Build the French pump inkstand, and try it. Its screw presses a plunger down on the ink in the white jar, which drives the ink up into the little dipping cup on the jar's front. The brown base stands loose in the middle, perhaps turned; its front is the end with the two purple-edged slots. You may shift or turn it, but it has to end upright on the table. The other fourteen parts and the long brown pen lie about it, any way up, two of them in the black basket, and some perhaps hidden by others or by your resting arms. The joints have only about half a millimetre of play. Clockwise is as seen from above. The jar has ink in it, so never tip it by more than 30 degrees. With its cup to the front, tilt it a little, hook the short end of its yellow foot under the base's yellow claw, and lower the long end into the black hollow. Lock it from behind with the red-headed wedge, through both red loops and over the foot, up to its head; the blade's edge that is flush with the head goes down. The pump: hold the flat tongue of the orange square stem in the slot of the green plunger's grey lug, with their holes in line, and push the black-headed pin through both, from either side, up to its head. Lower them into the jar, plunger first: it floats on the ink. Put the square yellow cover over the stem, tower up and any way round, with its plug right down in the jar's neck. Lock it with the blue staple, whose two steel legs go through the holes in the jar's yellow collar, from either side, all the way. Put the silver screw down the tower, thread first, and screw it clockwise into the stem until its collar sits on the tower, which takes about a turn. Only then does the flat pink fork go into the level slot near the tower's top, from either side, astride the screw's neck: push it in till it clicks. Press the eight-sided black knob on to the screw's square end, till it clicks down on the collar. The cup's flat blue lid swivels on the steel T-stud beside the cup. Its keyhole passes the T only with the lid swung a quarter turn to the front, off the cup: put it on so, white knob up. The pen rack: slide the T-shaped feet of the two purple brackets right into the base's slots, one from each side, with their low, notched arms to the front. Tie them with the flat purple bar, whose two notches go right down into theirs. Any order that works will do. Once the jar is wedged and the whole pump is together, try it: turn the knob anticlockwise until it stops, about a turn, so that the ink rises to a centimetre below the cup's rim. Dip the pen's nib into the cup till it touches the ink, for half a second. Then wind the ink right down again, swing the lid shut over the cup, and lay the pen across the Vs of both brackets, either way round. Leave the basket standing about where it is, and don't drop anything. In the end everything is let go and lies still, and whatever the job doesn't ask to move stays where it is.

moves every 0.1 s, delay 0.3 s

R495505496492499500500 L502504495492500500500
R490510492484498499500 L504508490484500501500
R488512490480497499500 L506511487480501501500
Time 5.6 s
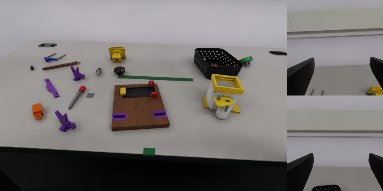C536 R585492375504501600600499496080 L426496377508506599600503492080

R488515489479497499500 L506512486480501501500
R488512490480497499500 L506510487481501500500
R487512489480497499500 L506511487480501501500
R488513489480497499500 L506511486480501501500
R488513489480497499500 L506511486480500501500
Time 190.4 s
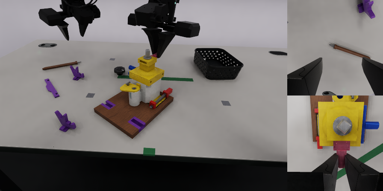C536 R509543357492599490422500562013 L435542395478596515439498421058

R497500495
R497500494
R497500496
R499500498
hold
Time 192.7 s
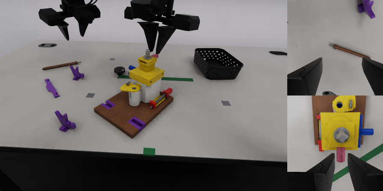C536 R508537354492599490422500563021 L435542395478596515439498421058

R518499499500519504500 L513503497
R518498500500519504500 L526506493
R518498500500519504500 L535507491
R518498500500519504500 L535508491500500499500
R517498500500519504500 L534509491
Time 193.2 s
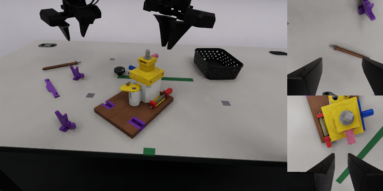C536 R517535354484599495445496583021 L438543394478596515439498421058

R517498500500520504500 L535508491
R518499500500520504500 L536507492
R518498500500519504500 L536507492
R518498500501519504500 L535507491499500500500
R518498500500519504500 L535507491
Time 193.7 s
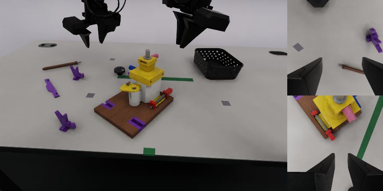C536 R526534354477597502476492597021 L455547389478596515439498421058

R518499500500519504500 L535508491
R518498500500519504500 L535509492
R517498500500519504500 L524518496
R518498500501519503500 L514526500
R519498500500519503500 L505519501
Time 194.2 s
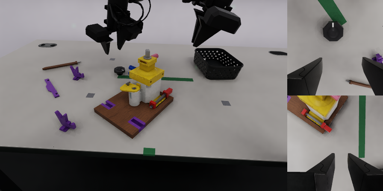C536 R535533353474596511506491599021 L471550385477596514439497421058

R519498500500519504500 L502507500
R518498500500520504500
R518498500501519504500
R518498500501519504500
R519498500500519504500
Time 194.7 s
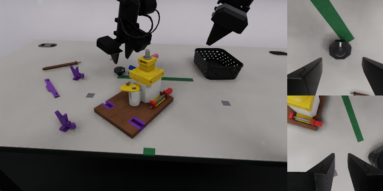C536 R545531353473594522542491590021 L477558384477596514439497421058

R518498500500519504500
R519499500500520504500
R519498501500520503500
R519498501500519504500
R517498500501517503500
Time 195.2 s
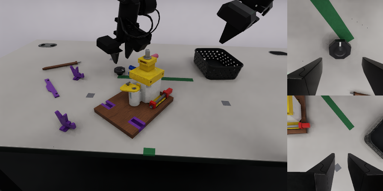C536 R553530352476592531570494571021 L477558384477596515439497421058

R514499499501515503500
R511498500500512502500
R507499500500507502500
R505499500500506501500
R506500500500506501500
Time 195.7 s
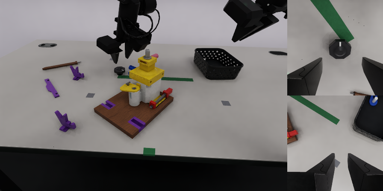C536 R562529352482591538588497547021 L477558384477596515439497421058

R507499501500506501500
R507500500500506501500
R505500500500506501500
R506500499500507501500
R504499500501504501500
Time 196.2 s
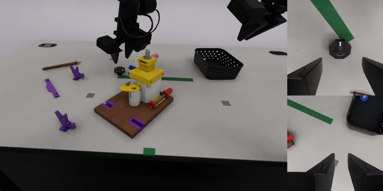C536 R565529352485590540593499537021 L477558384477596515439497421058

hold
hold
hold
hold
L498511502
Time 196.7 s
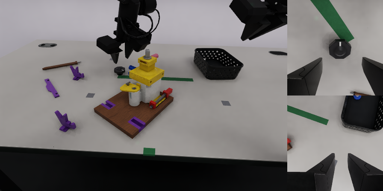C536 R567529352487590542595500530021 L477558384477596515439497421058

L496519505
L496520504
L497517503
L498513502
L498512501
L499510501
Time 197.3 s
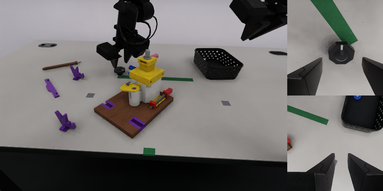C536 R567529352487590542595500531021 L476564385477596515439498420058

L499508501
L499506501
L498506500
L499507501
L499507501
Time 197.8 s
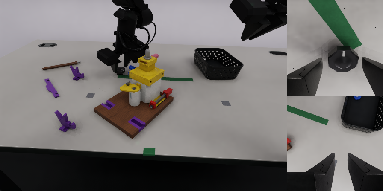C536 R567529352487590542595500531021 L475569386477596515439498421058

L499505501
L500503500
hold
L500501499500500499473
L500501499500500499473
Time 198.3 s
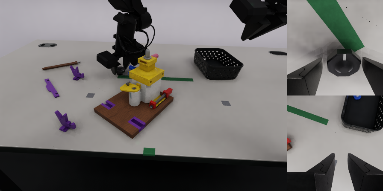C536 R567529352487590542595500531021 L475571386477596515439498421058

L500500500500500500482
L501500500500500500490
L500500500500500500490
L500501500500500500490
hold
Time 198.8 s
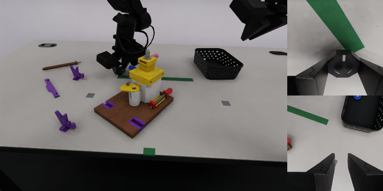C536 R567529352487590542595500531021 L475571386477596515439498420042

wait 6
L500486499
L499473498
L503460494500503500490
L506455490500505500490
L510451484500508500490
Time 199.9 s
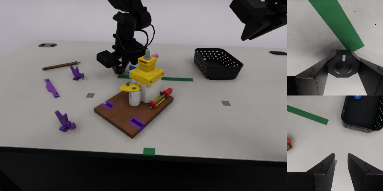C536 R567529352487590542595500531021 L475569386477596515439498421042

L510450480500509500490
L513452477501511500490
L515455476501512500490
L515465477500512500490
L514472478500511500490
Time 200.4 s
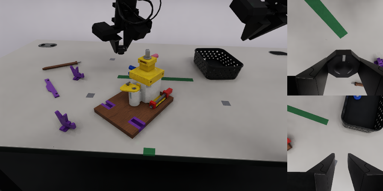C536 R567529352487590542595500531021 L478546380479596517431498428042

L513478477500511500490
L515482476500512500490
L517487474501514500490
L518491473501514501490
L519495471500515501490
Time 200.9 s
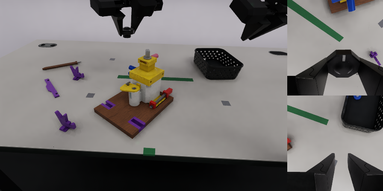C536 R567529352487590542595500531021 L486530369484596521418498443042

L518498473500514500490
L511499483500509500490
L509498486501507500490
L509498485501508500490
L510499485500508500490
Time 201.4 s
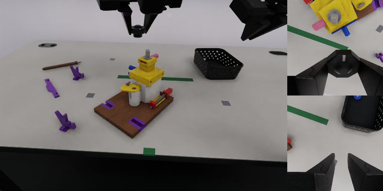C536 R567529352487590542595500531021 L494526357489596525406498465042

L508499488500506500490
L505502492500504500490
L504505494500503500490
L503506496
L502506497500502500490
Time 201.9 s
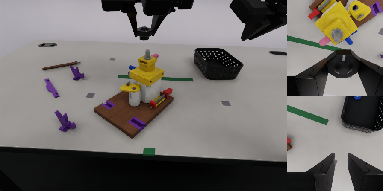C536 R567529352487590542595500531021 L498526350492596526403498476042

L502505497
L503504497500502500490
L503504496
L502503497
L501502499
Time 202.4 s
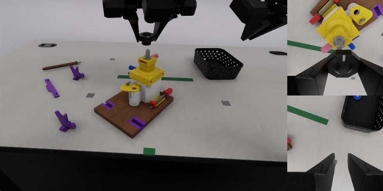C536 R567529352487590542595500531021 L499529349493596527402498479042

hold
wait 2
L500501500500501500490
L501503500
L501504500
L501504500
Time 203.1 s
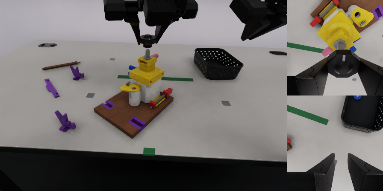C536 R567529352487590542595500531021 L500530348493596527402498480042

L500506500
L500506500
L500507500
L500507500
L500506500
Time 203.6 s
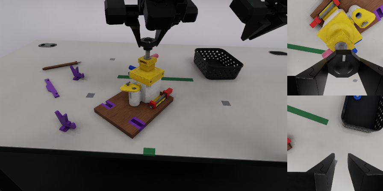C536 R567529352487590542595500531021 L500531348493596527402498481042

L500505500
L500505500
L500507500
L500505500
L500505500
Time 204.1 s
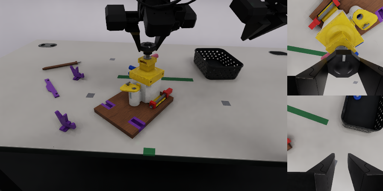C536 R567529352487590542595500531021 L500534348493596527402498480042

L500505500
L499504500
L500502500
L499502500
L499502500
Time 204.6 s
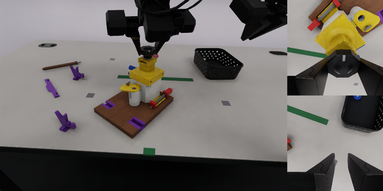C536 R567529352487590542595500531021 L500537348493596527402499480042

hold
L500502500
hold
L500501500500501501514
L500501500500501501509
L500501500500500500506
L500498500
hold
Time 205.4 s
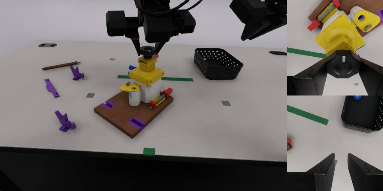C536 R567529352487590542595500531021 L500537348493596527402498481047

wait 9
L501487495
L501474492
L492469497499496499474
L483471503498492498474
L476476509498488498483
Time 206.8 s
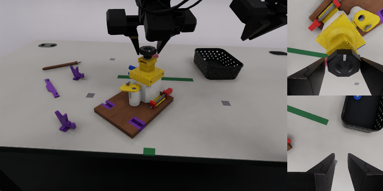C536 R567529352487590542595500531021 L501534347493596527402498482051

L474479511498487498500
L472484513497486498500
L471485513497486497500
L470488514497485497500
L468491514497485497500
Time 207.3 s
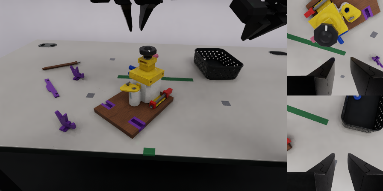C536 R567529352487590542595500531021 L493522349492597523405500468025

L468495514497485497500
L468498514497484497500
L468500514497484498500
L468501515497484497500
L467503515497484497500
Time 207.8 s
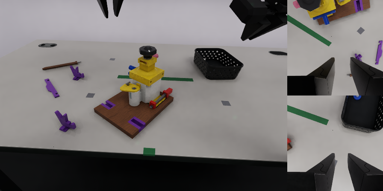C536 R567529352487590542595500531021 L476517357491598515418502443025

L468504515497484497500
L469508514497485497500
L470510514497486497500
L473517513497487498500
L475520512497487498500
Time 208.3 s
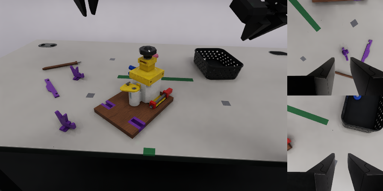C536 R567529352487590542595500531021 L460518364492599508437502422025

L478525511498488498500
L480526511498490498500
L482529509498491498500
L484531508498492498500
L485532508499493499500
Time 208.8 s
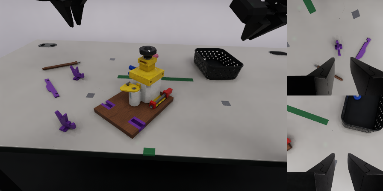C536 R567529352487590542595500531021 L447527369495600502456500410025

L486533508499493499500
L492520504499496499500
L495517502499497499500
L495518503499497500500
L495521503499496500500
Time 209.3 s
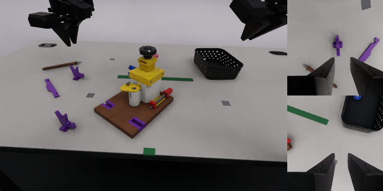C536 R567529352487590542595500531021 L440542373497600500468499405025

L496513502
L498511501
L499510501
L499511501
L499509500
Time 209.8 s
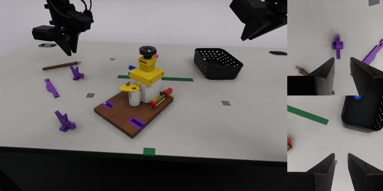C536 R567529352487590542595500531021 L438549374498600498472498404025

L500507501
L499507500
L499507500
L500507500
L499506501
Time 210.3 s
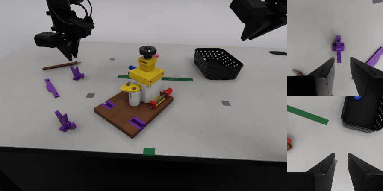C536 R567529352487590542595500531021 L438554374498600498473498404025

L499503500
hold
hold
hold
L500512500
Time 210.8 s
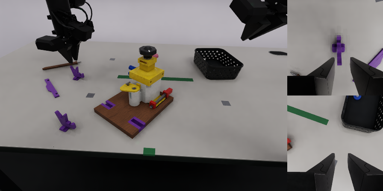C536 R567529352487590542595500531021 L438556374498600498473498404025

L500520502500500499500
L499520502
L499516501
L500513501
L501512500
L501510500
L499506500
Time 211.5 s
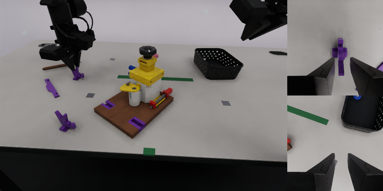C536 R567529352487590542595500531021 L437564374498600498473498404025

L500505500
L500506500
L500506500
L500506500
L500505501
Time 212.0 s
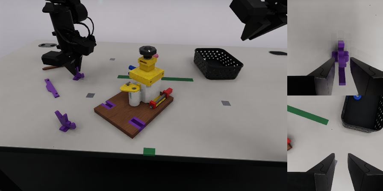C536 R567529352487590542595500531021 L437568374498600498473498404025

L500503500
hold
L500501500500499500476
L500500500500499500476
L500500500500500500488
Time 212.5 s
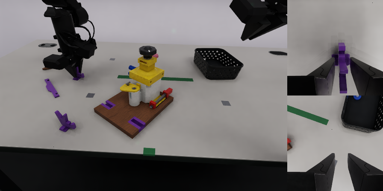C536 R567529352487590542595500531021 L438570374498600498473498404025

L500500500500500500494
L500500500500500500494
L500500500500500500494
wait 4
L500486499
L501471499
L508460491500506500494
L515460484500513500494
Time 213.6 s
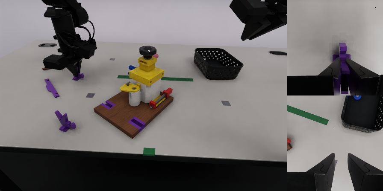C536 R567529352487590542595500531021 L438570374498600498473498404008

L519466481500517500494
L518472481500516501494
L519476480500517501494
L520477479500518501494
L522481477500519500494
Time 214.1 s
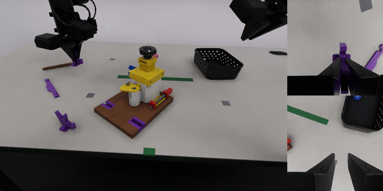C536 R567529352487590542595500531021 L443553369498600498457498410008

L523483476500519500494
L524487476500520501494
L524490476500521501494
L524493476501521500494
L523495476501520500494
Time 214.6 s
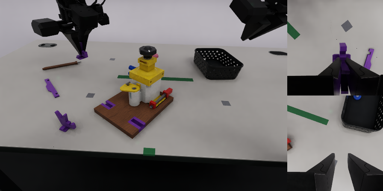C536 R567529352487590542595500531021 L453542359498600499431498427008

L523497476500520500493
L524498476500521501493
L524499476500521501493
L524500476500520500493
L524501476500520500493
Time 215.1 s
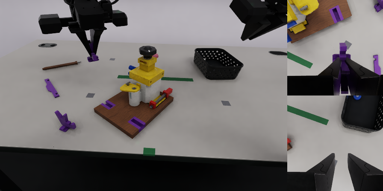C536 R567529352487590542595500531021 L465540348498600500410498456008

L524501476501521500493
L525502476501521500493
L524504477501520500493
L524507477500520500493
L523510476500521501493
